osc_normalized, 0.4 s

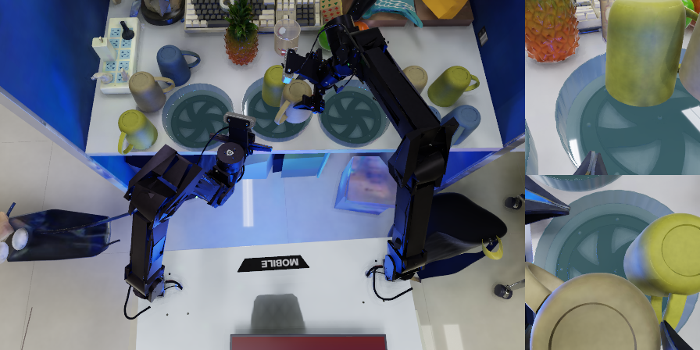R 442 -92 149, 11 56 -82, 99 -17 2, 77. L 415 40 54, 91 -32 -24, -32 -95 3, 0. Camera -35 27 925, 32 -2 -95, -7 -100 0

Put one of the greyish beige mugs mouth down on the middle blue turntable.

[0.000, -0.001, -0.038, 0.000, 0.000, 0.000, -0.47, 0.000, 0.002, 0.000, 0.000, 0.000, 0.000, 1.00]
